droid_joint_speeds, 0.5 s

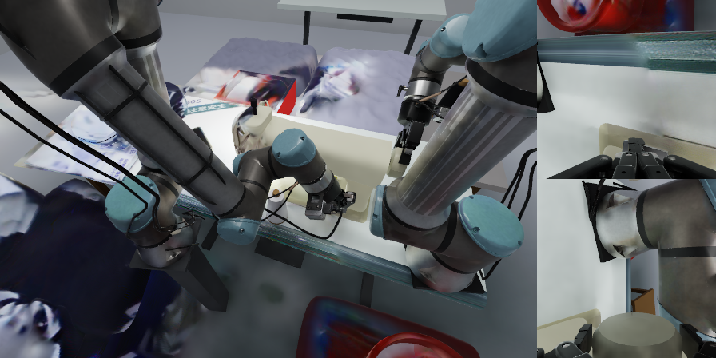R joints 77 -95 124 -67 -87 -89, 190 -261 164, -74 24 -63, -60 17 78, 87. L joints -8 -80 141 -178 -80 277, 116 -122 58, 12 -46 -88, 24 88 -42, 0. Camera -269 11 664, 62 10 -78, 10 -99 -5

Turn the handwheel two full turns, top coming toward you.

[0.00, 0.01, 0.00, 0.01, 0.00, 0.00, 0.00, 0.00, 0.00, 0.00, 0.00, 0.00, 0.00, 1.00]
